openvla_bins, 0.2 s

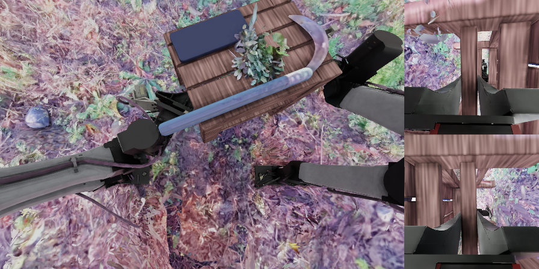R 221 -204 391, -90 -41 13, 5 20 98, 27. L -14 -112 379, 41 -87 26, 12 -22 -97, 28. Camera 547, -1 -18 -98

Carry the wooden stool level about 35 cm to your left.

128 128 128 128 128 128 0 128 128 128 128 126 128 0
